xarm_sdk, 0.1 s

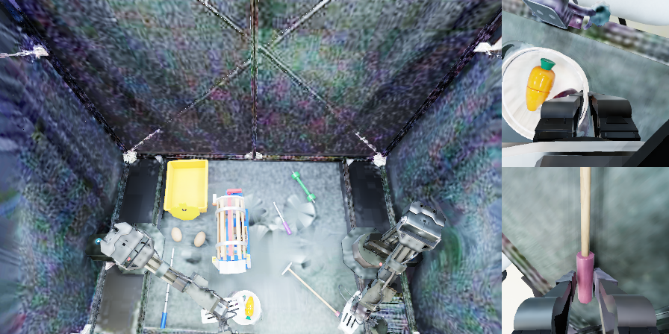R -239 -338 17, -24 10 -96, 75 -61 -25, 17. L -227 77 48, -14 -20 -97, -30 94 -15, 4. Camera -225 -6 1236, 45 2 -89, 2 -100 -1
right.set_servo_cartesian([-238.8, -338.4, 16.8, -165.3, 4.3, 52.3])
right.set_gripper_position(219)
left.set_servo_cartesian([-227.2, 76.6, 48.1, -171.4, -10.8, -164.0])
left.set_gripper_position(47)

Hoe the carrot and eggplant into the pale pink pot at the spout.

right.set_servo_cartesian([-237.1, -340.0, 14.3, -165.7, 4.2, 52.2])
right.set_gripper_position(0)
left.set_servo_cartesian([-225.4, 78.5, 42.2, -172.2, -10.2, -163.7])
left.set_gripper_position(0)
